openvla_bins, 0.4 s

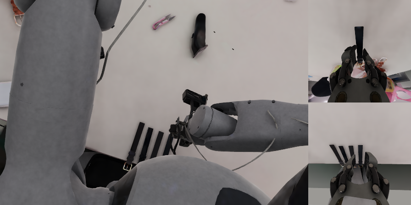R 74 104 873, -28 18 94, 91 36 20, 26. L -244 -202 831, -28 18 94, -89 31 -33, 16. Camera 885, 28 -18 -94

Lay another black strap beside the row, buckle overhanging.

161 124 134 130 126 123 71 136 142 127 136 123 100 0
